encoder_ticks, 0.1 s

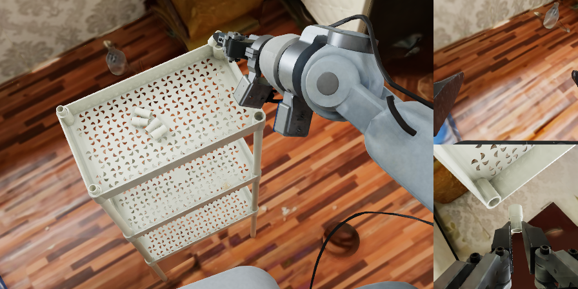R joints -51 -62 46 111 26 24 -27, 491 -140 867, 75 30 -59, 8 84 54, 12. L joints 40 -46 -31 -70 -14 36 48, 658 450 382, 74 -32 -59, -37 -93 3, 101. Camera -2 -5 1658, 37 -8 -92, -32 -95 -5
1473,1343,2575,3309,2340,2322,1741,12,2498,1527,1690,1251,1884,2463,2589,101

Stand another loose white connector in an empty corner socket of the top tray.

1468,1354,2571,3318,2281,2326,1766,0,2498,1527,1690,1251,1884,2463,2589,101
